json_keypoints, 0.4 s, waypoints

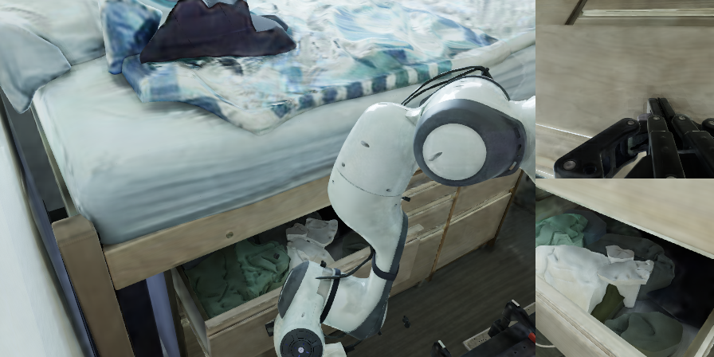R 485 241 -415, 61 -36 -71, 23 93 -27, 1. Camera -86 623 502, 70 -38 -61, -48 -88 0
{"arm": {"points": [412.1, 284.4, -330.5, 482.9, 231.6, -412.4, 487.7, 250.9, -418.0]}}

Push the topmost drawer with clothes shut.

{"arm": {"points": [487.9, 285.7, -346.0, 578.1, 235.4, -408.0, 583.7, 254.2, -411.9]}}
